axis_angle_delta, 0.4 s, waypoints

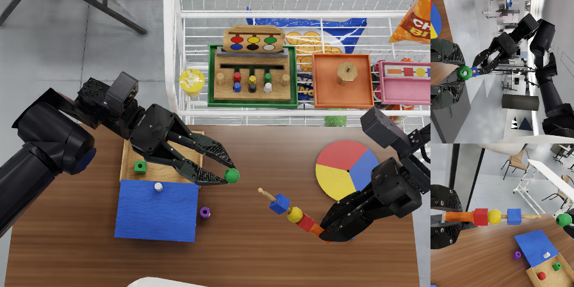R 264 -201 213, -39 68 -62, 75 -16 -64, 16. L 356 -32 261, -51 -86 -4, -86 51 4, 23. Camera 148 -12 1070, 31 0 -95, -2 -100 0

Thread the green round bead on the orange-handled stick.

right gripper: 0.0
left position: -0.8 -1.4 0.5; rotation: -0.86 0.51 0.05 2.9; gripper: 0.0
